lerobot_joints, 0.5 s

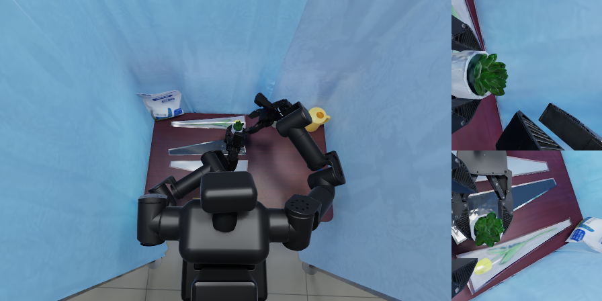R joints -43 -38 35 -105 -9 63 71, 496 -98 197, 6 63 -77, 95 -28 -16, 84. L joints -20 14 -56 -103 37 31 54, 504 -50 111, 90 -12 -41, -19 -97 -12, 60. Camera -21 -2 1287, 32 1 -95, 3 -100 0
{"right_j1.pos": -43.3, "right_j2.pos": -38.3, "right_j3.pos": 35.4, "right_j4.pos": -104.7, "right_j5.pos": -8.8, "right_j6.pos": 63.5, "right_j7.pos": 71.3, "right_grip.pos": 77, "left_j1.pos": -19.9, "left_j2.pos": 13.9, "left_j3.pos": -56.3, "left_j4.pos": -102.8, "left_j5.pos": 36.6, "left_j6.pos": 31.3, "left_j7.pos": 54.1, "left_grip.pos": 56}

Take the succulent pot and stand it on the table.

{"right_j1.pos": -40.9, "right_j2.pos": -30.8, "right_j3.pos": 38.1, "right_j4.pos": -98.6, "right_j5.pos": -6.4, "right_j6.pos": 61.2, "right_j7.pos": 64.8, "right_grip.pos": 78, "left_j1.pos": -19.9, "left_j2.pos": 13.9, "left_j3.pos": -56.2, "left_j4.pos": -102.9, "left_j5.pos": 36.6, "left_j6.pos": 31.3, "left_j7.pos": 54.1, "left_grip.pos": 39}
